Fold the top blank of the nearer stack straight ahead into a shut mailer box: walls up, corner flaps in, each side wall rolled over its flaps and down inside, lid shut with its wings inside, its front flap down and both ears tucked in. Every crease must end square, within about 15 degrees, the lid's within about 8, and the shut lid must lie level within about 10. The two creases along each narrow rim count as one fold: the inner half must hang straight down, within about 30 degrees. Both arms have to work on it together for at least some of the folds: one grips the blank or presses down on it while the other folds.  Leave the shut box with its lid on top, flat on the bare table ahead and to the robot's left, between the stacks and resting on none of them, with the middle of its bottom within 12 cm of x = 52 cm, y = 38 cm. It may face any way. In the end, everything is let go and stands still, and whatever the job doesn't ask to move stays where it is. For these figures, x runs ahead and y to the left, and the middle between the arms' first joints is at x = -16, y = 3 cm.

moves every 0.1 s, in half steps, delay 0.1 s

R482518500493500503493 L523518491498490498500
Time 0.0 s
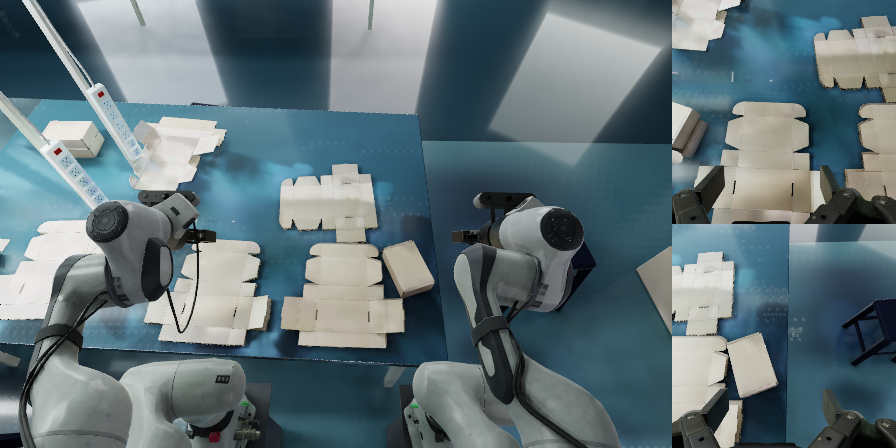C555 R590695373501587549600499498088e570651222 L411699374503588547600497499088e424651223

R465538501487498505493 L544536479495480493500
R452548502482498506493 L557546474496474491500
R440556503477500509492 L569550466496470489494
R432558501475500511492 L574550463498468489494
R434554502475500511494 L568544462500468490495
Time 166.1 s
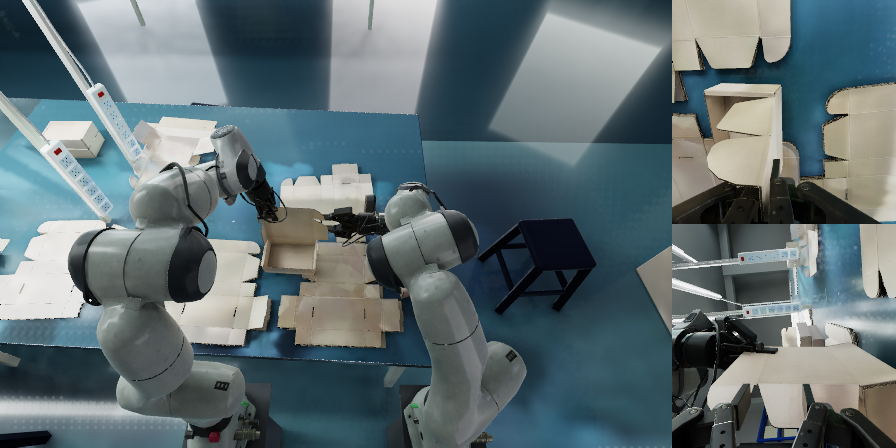C555 R489746419400502504501600493052e543654341 L453744421525597495506504600003e425629317

R486474470508510508500
R482474469508510508500
R482472469508510508500
R479474475509510506500
R480476481507512506500
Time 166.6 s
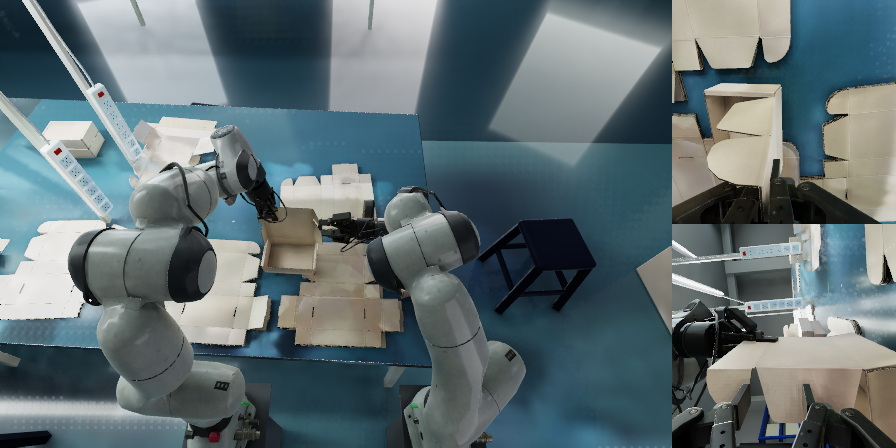C555 R488745414400500503500600493052e543652339 L453744421525597495506504600003e425629317

R479476485507512506500
R479478491507512504500
R479480495509512504500
R478482499509514504500
R481484504507514504500
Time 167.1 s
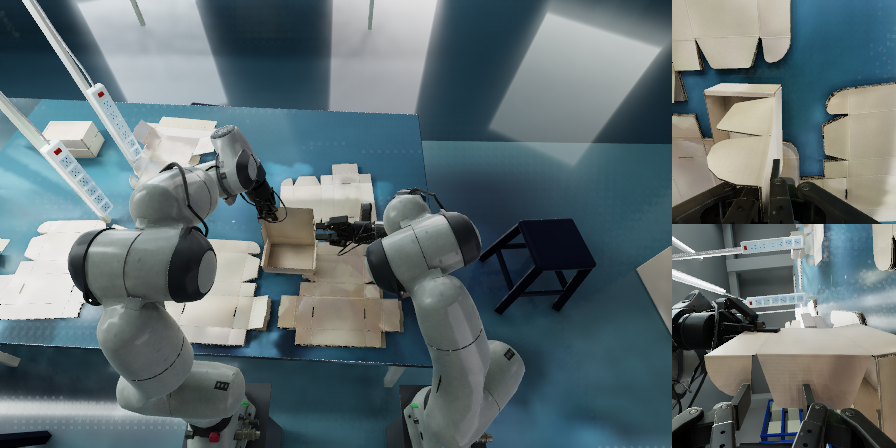C555 R485744410400499502499600493052e543651337 L453744421525597495506504600003e425629317

R485486505508514502500
R490484508508512502500
R492484508508512502500
R494484509508512502500
R494484509508512502500
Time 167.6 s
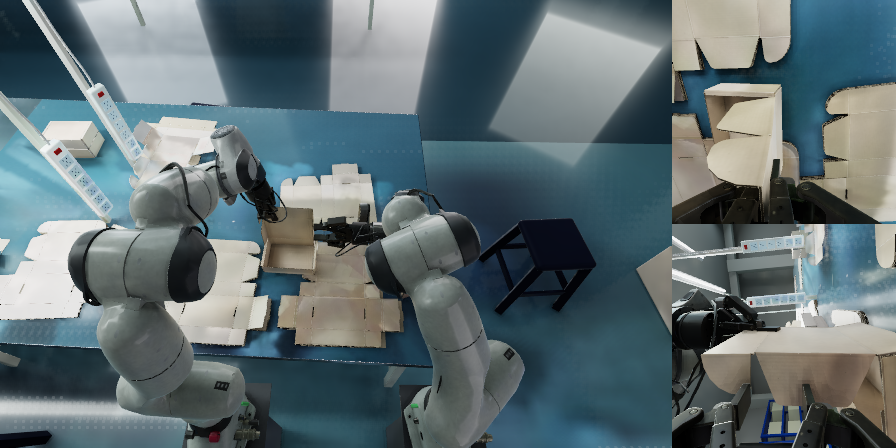C555 R484744410400499503499600493052e542650336 L453744421525597495506504600003e425629317

R493486505506512501500
R496488501503508503500
R498492500
hold
R501502504
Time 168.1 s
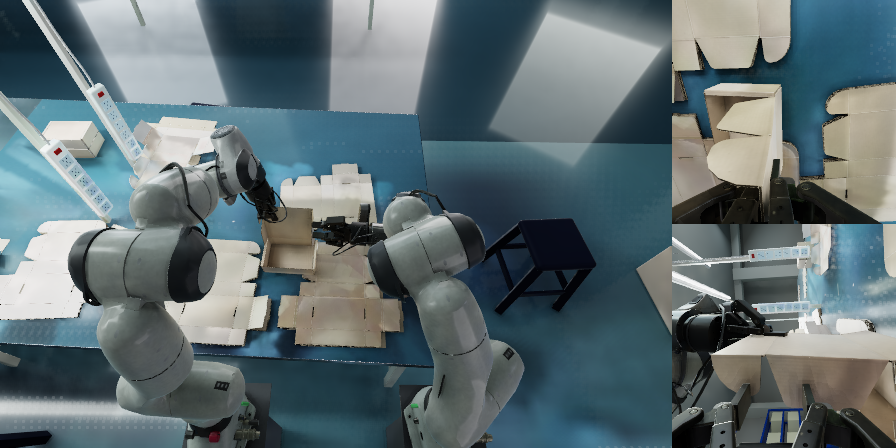C555 R483742410400497508497600496052e543648334 L453744421525597495506504600003e425629317

R501504504
R499504504
R518500504499498496500
R534494503496498491500
R548490504494496489500 L497494505
R557486500491494486500 L489488512
R563486502490492481487 L479482522500500502497
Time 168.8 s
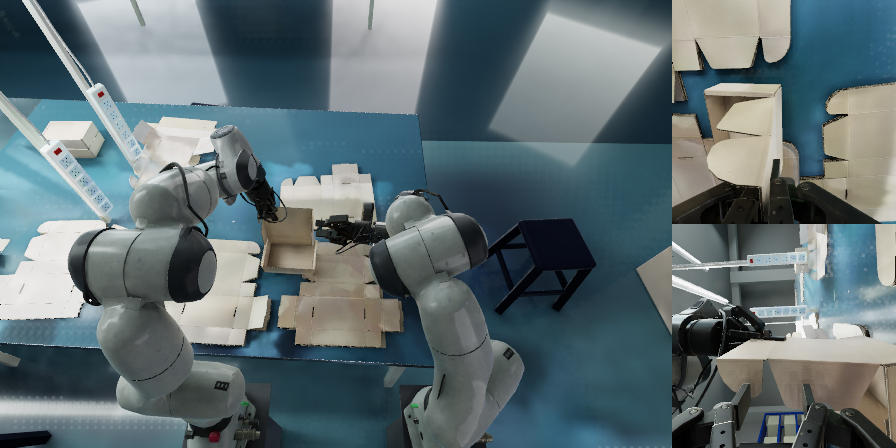C555 R486742412400500510500600496052e544647334 L453744421525597495506504600003e425629317

R565490504491492476487 L470476532
R559494513491492474479 L458480544499500504497
R551494521492492472491 L450486550
R524498532496492472488 L441494563498500502497
R501504541498492471500 L436500570
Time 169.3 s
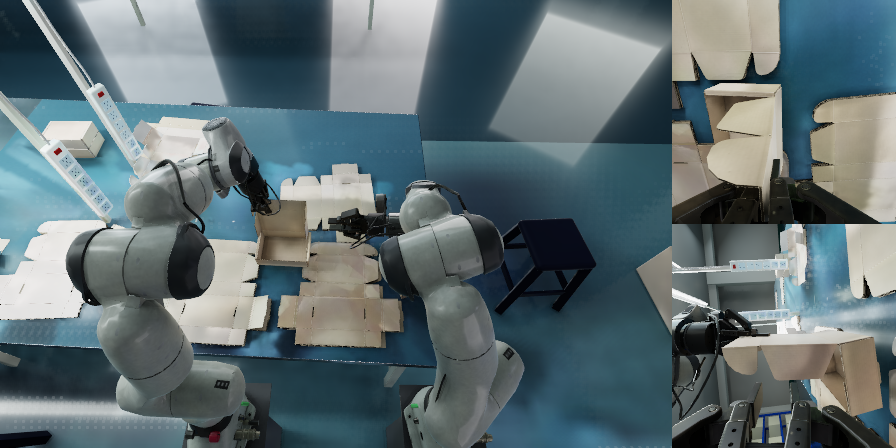C555 R497741416401513510513599493030e548643331 L446740427524597498504502600003e424630319

R489506530499492477500 L450504559
R471514537499492477500e487508503 L449506563496504499497
R463518545501492478500 L447504566
R468518544500492480500 L452502559498504500497
R457522554500492480492 L450502561
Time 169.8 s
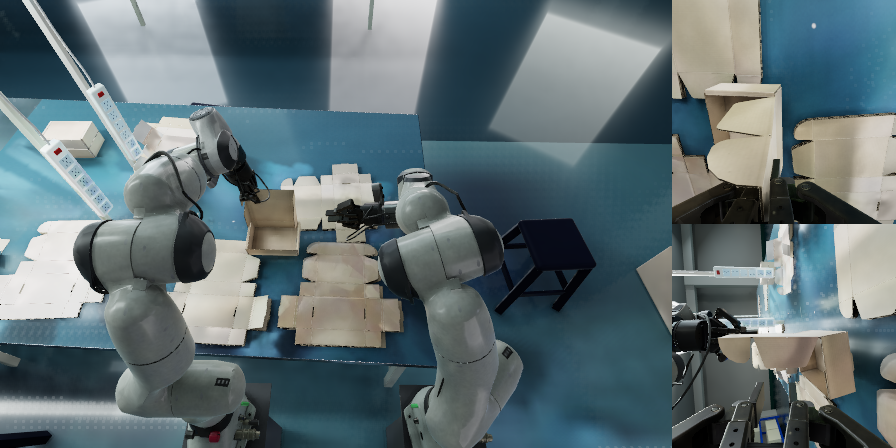C555 R494741424404524511524597496026e547642330 L436740437524597498502501600003e422634327

R452532561499492477492 L450502561
R449540565499492477493 L453502557
R440544569499492477500 L452504561498506502497
R435548572501492478500 L449506563
R430548577501492478500 L449508565498504500497
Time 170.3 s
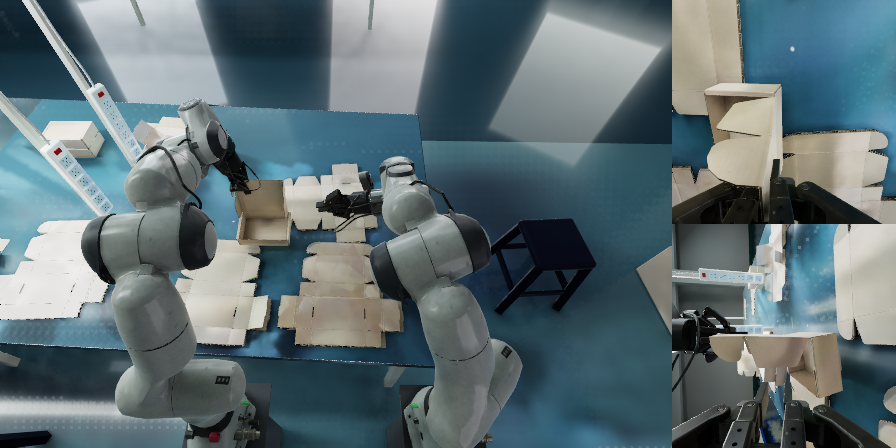C555 R486742434406533512533594499018e543646332 L427740447524597499500501600003e419639334

R428548578501494478493 L448512568
R425548580501496478493 L446514570
R425548580502496480493 L447516572
R424550577502496480500e460580542 L449518573498504500497
R422550577503496478500e464584543 L451520573
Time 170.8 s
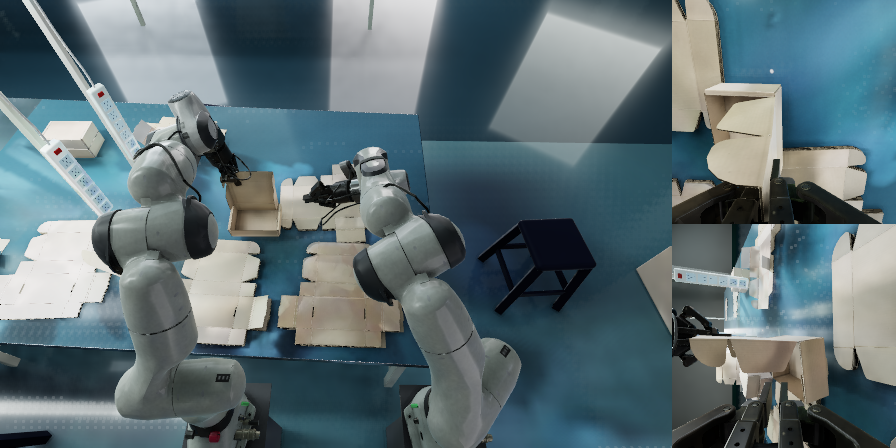C555 R474747446410543513543590502011e536654336 L417742458524597499499501600003e416647343

R429548570502496480500 L457520566
R434548565503496478493 L462522559
R442548559501494478492 L468522552500504500497
R452548549501494478493 L476518544
R455548539501494476500 L483522533
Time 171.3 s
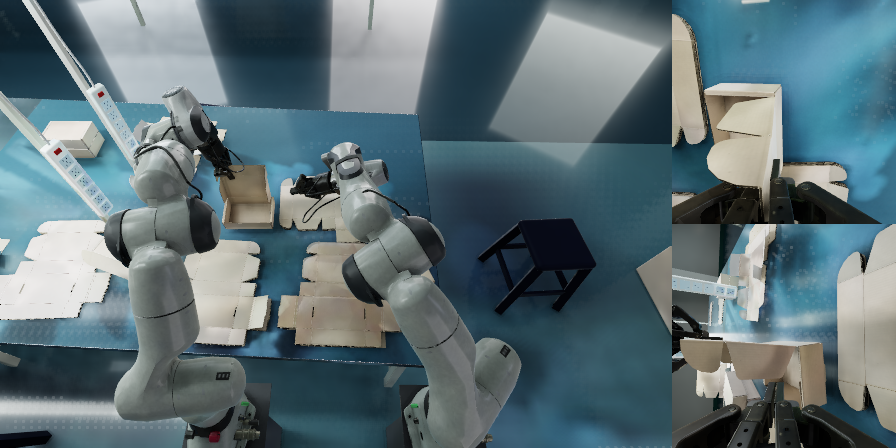C555 R461750457415550516551586505004e530664340 L409746468524597500498501600003e413658352

R459548530502494474500 L489522524
R467544521501494476500 L492520519
R471540512500494482490 L495520513
R478538507499494485497 L495520511
R485538505499494487497 L496518509
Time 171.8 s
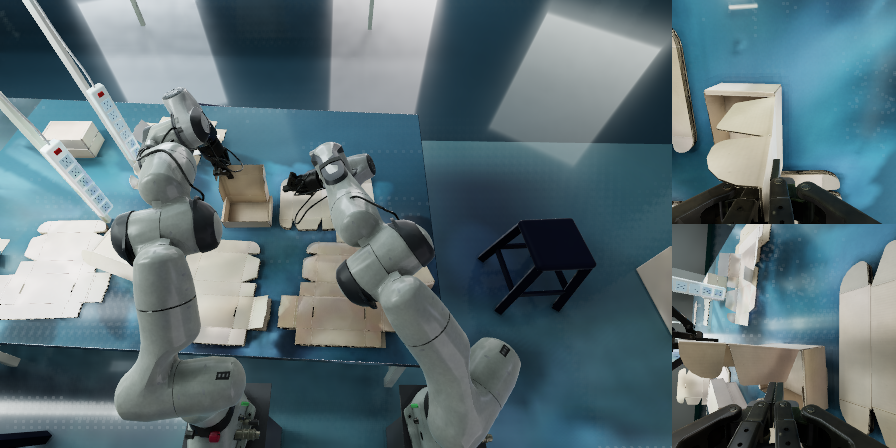C555 R454753462419555517557582507001e527670341 L407749471524597500497500600003e412664355

R485538503497496487500 L499518506502506498497
R483538502496496489500 L499520504504506499497
R485534501496496489500 L499516504504506499497
R485534501496494489500 L498516498504506499497
R487534501498494489500 L502516492507506497497
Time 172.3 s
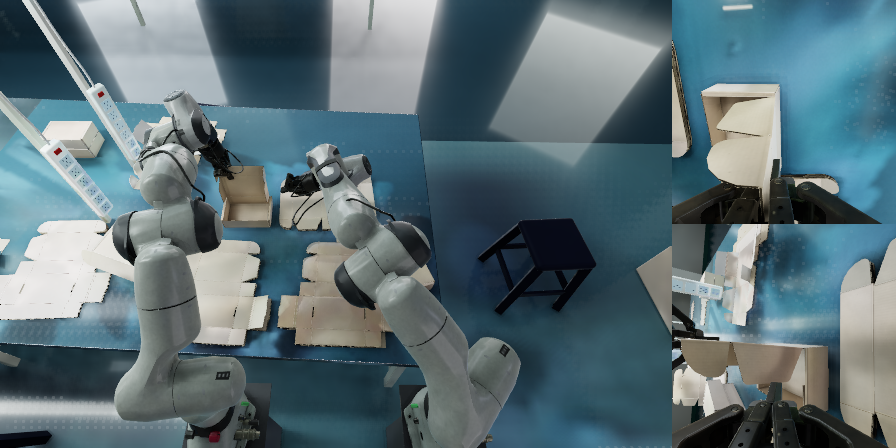C555 R452755462419556517558581507000e526672342 L406752472523597501498499600003e411665356

R491534502498496489500 L502514492505504497497
R493532503498496489500 L505510489503504497497
R494530501496496491500 L505504485
R494528501496494491500 L507504485
R494526501496494491500 L507504485
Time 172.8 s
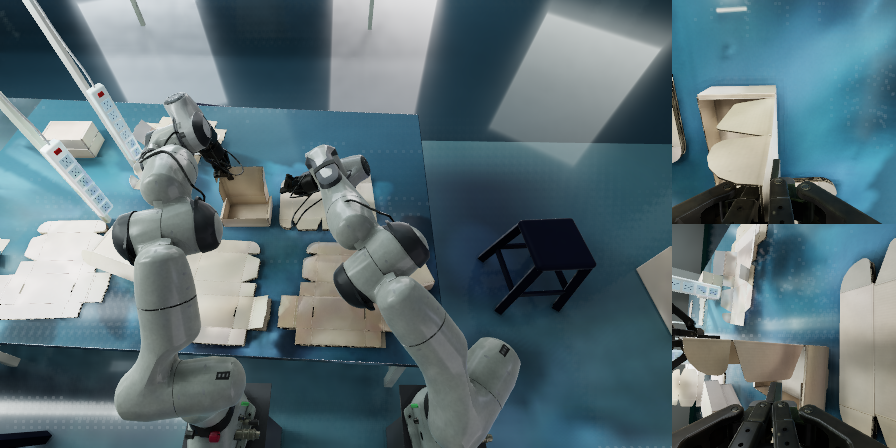C555 R452756462420557518559581507000e526673342 L406753473523597503498497600003e411664356

R494526501496494491500 L507504487
R496524499497496493500 L507504487
R498518500499496496500 L506504491
R500510498 L506504493
L507504497
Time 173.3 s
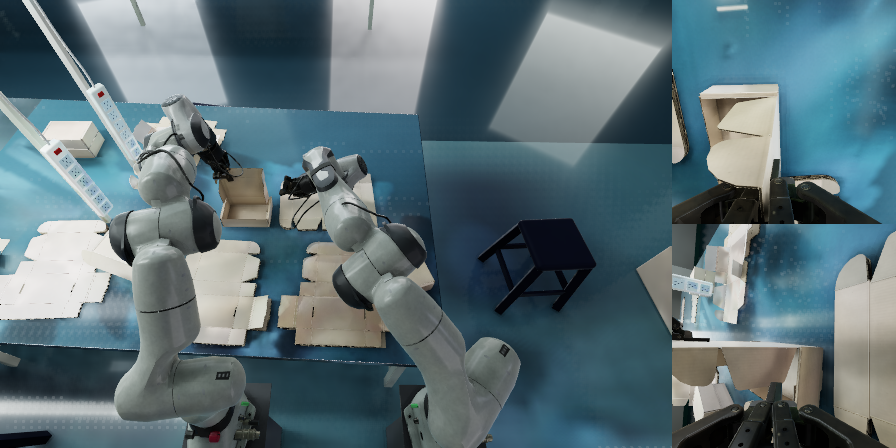C555 R451760462421560516561579507000e525676343 L406753471524597503499497600003e412663355

R501494496 L506504499
R501492496 L506504501
R501494496 L506504501
R501496496 L504504501
R501496496 L504504501
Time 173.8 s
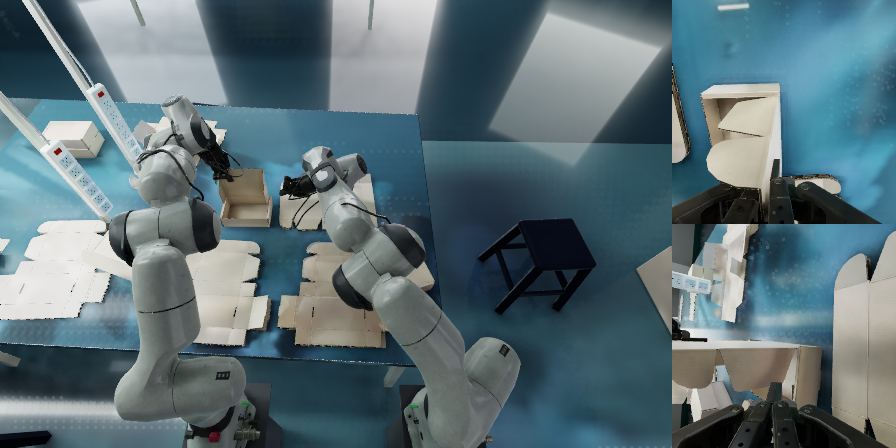C555 R451760462422560515562578508000e525677343 L406753471525597503500497600003e412662354

R503496497 L504504501
R502496498 L504504501
R502496498 L504502501
R502496498 L504502501
R502496498 L503502503
R503496497 L503502503
R501496496 L504502501
R501498496 L504502501
L503502503
L502502502
L502502500
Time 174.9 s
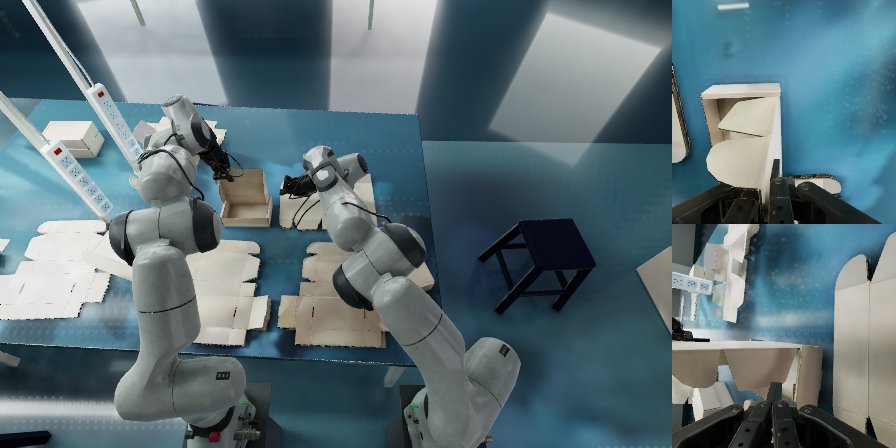C555 R451759462421560515561579508000e525676343 L406753471525597503500497600003e412662354

L504502501
L502502500
L502502500
L502502502
hold
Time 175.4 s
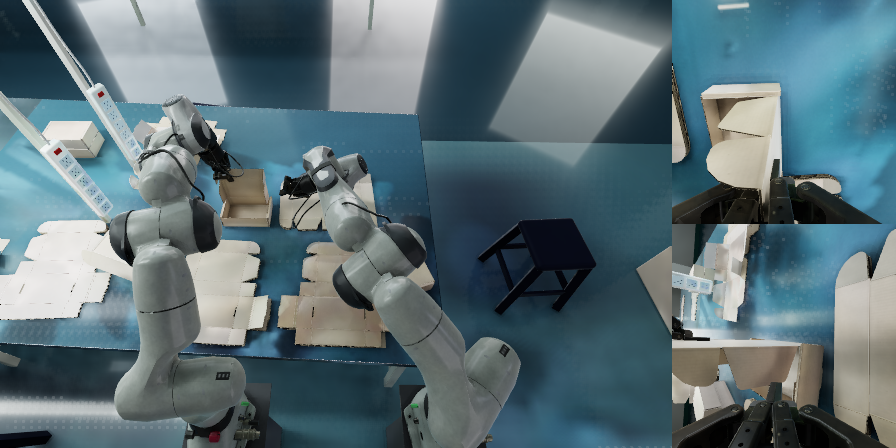C555 R451759462421560515561579507000e525676343 L406753471524597503500497600003e412662354

hold
R484520490
R467538481
R454552476
R449560479
R452560487
R456558496
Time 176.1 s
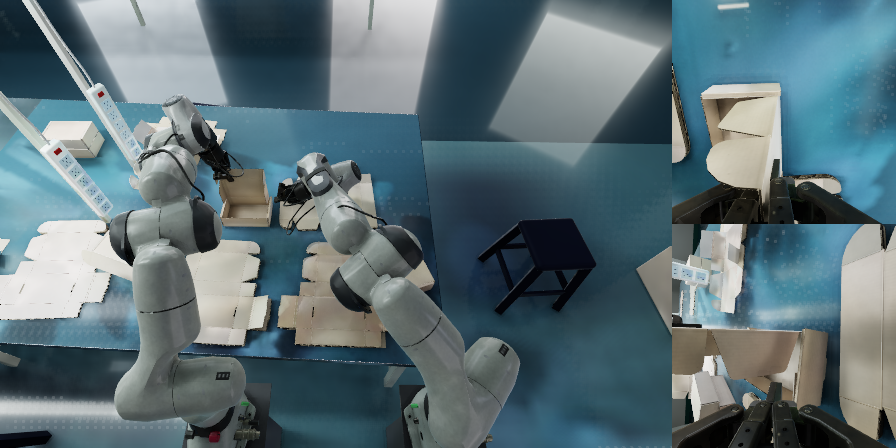C555 R445765456421560513561579507000e523677342 L406753471524597503500497600003e412662354

R460550506
R462544514506502501500
R471530522506502501500
R472526525505504503500
R474526525505504503500
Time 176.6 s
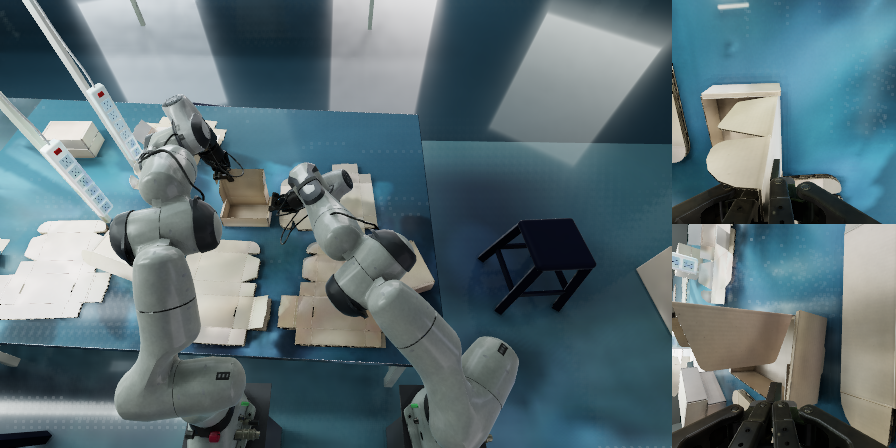C555 R440772453422561511562578507000e521681341 L406753471524597503500497600003e412662354

R478522526505506503500
R480524526505506503500
R482526525505506503500
R484522525505506503500
R486522526503504503500
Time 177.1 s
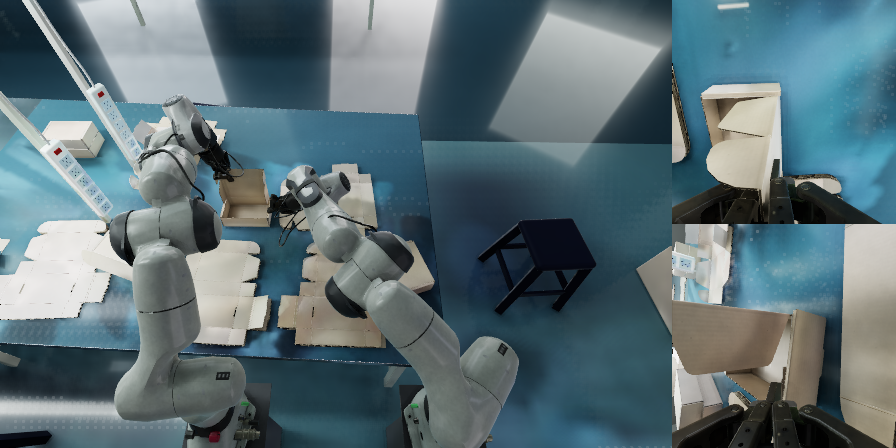C555 R438775453422562512563578508000e520683341 L406753471524597503500497600003e412662354

R486520526505504505500
R486518526505504505500
R489516524503504505500
R491516525503504503500
R491516525503504503500 L501502504
